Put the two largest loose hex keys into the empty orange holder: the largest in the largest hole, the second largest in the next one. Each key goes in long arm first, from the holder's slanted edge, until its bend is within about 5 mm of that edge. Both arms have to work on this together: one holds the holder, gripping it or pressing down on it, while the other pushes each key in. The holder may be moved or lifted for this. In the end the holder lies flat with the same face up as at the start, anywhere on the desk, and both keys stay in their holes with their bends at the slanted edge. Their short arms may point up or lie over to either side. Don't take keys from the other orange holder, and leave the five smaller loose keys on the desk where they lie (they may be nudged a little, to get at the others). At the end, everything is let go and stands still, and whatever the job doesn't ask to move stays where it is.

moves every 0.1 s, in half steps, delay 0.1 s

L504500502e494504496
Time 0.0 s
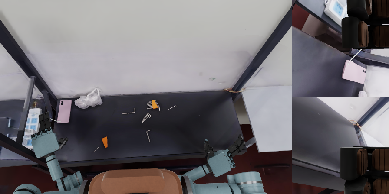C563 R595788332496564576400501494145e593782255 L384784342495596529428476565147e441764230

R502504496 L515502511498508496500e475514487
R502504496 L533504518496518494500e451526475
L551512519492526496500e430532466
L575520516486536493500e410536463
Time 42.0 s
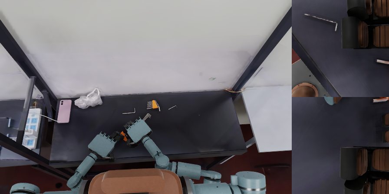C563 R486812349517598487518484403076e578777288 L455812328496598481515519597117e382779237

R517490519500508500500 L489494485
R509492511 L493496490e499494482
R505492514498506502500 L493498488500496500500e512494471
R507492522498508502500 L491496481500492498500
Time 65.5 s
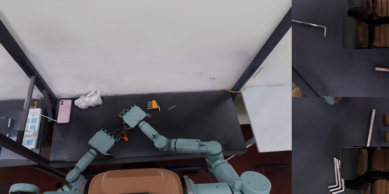C563 R478810365512598483528481406078e578758316 L455815333497598482520518596117e378780244

hold
R506510498
R510520497
R510518499
R504512500
R502512500
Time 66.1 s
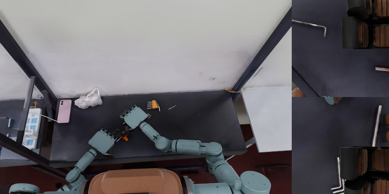C563 R479813365512598484527481406078e578759315 L455815333497598482520518596117e378780244

R506508494
R511502489
R510500493
R506500492
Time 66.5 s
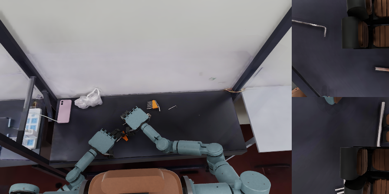C563 R481815364513598484527481406078e580760314 L455815333497598482520518596117e378780244

R507500488
R505500488
R505502490
R505502490
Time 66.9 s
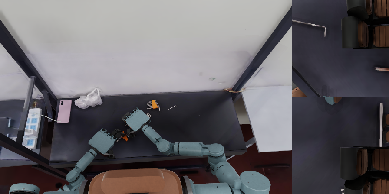C563 R482815362512598484527481406078e582761314 L455815333497598482520518596117e378780244

R504500492
R504500492
R502500492
R502500492
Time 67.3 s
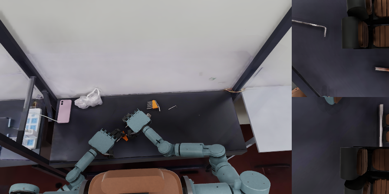C563 R483815360513598484527481406078e583761313 L455815333497598482520518596118e378780244

R502500494
R502500496
R502500496
R502500496
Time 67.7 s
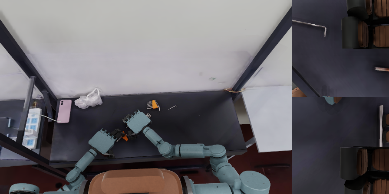C563 R483815359513598484527481406078e583762313 L455815333497598482520518596118e378780244

R502500496
R502502496
R502500496
R502500496
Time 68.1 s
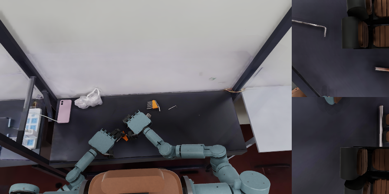C563 R484815358513598484527481406078e584762313 L455815333497598482520518596118e378780244

R502500496
R502500496
R502500494
R502500494
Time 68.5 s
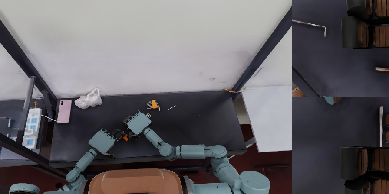C563 R484815357513598484527481406078e584762312 L455815333497598482520518596118e378780244

hold
hold
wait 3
R498488502
R498476502
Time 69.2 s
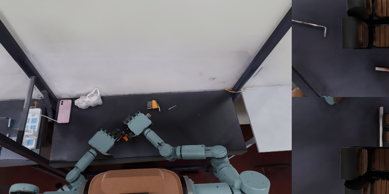C563 R484815357513598484527481406078e585762312 L455815333497598482520518596118e378780244

R498480500
R506492506496500500500
R513498511
R513496513496498500500
